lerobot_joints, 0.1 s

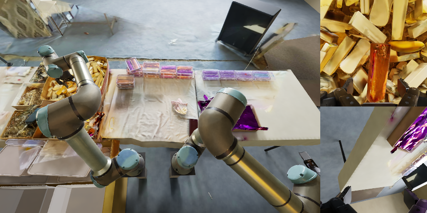R joints -42 -90 105 -101 -39 -65, -56 -745 313, 62 -48 -62, 78 50 39, 87. L joints 119 -62 71 -99 -90 -161, 534 622 214, 0 0 -100, 18 -98 0, 78. Camera -161 1 1050, 51 -3 -86, -3 -100 1
{"right_j1.pos": -41.8, "right_j2.pos": -90.2, "right_j3.pos": 105.1, "right_j4.pos": -101.1, "right_j5.pos": -38.5, "right_j6.pos": -65.5, "right_grip.pos": 99, "left_j1.pos": 119.3, "left_j2.pos": -61.9, "left_j3.pos": 70.6, "left_j4.pos": -98.8, "left_j5.pos": -89.8, "left_j6.pos": -160.8, "left_grip.pos": 89}

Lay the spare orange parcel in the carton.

{"right_j1.pos": -41.8, "right_j2.pos": -90.2, "right_j3.pos": 105.1, "right_j4.pos": -101.1, "right_j5.pos": -38.5, "right_j6.pos": -65.5, "right_grip.pos": 99, "left_j1.pos": 118.1, "left_j2.pos": -72.5, "left_j3.pos": 74.7, "left_j4.pos": -92.4, "left_j5.pos": -89.8, "left_j6.pos": -162.0, "left_grip.pos": 89}
